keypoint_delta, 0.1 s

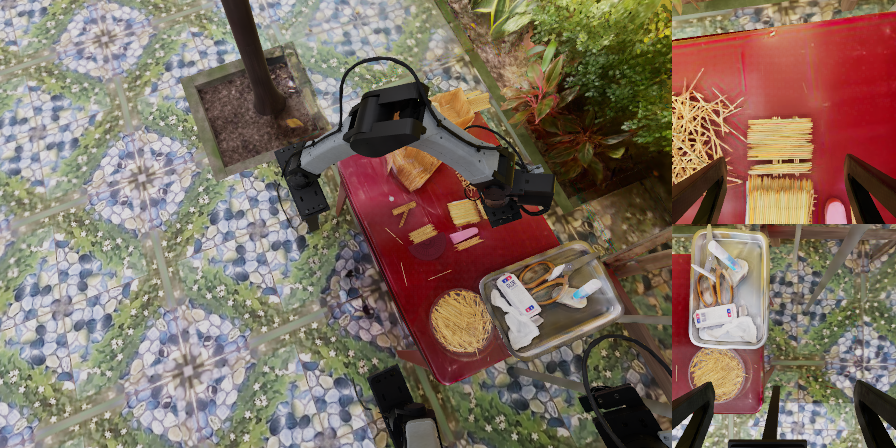R 419 568 -159, 40 90 17, 40 -1 -92, 98. L 398 817 269, 42 90 14, 29 1 -96, 82. Camera 876, 0 97 25, 100 0 0

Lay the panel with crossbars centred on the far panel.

R500500500 L496505500502499495500500503
